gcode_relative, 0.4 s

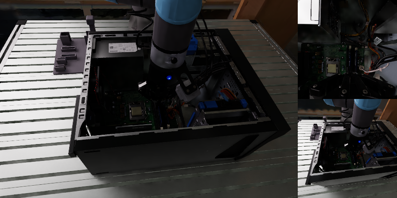R 469 -19 56, 0 -2 -100, 0 100 -2, 2. Camera 774 -113 483, -60 13 -79, 13 99 6

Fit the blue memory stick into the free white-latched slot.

G91 G1 X0.0 Y0.2 Z-2.9 A0.0 B0.0 C0.0 S0.2
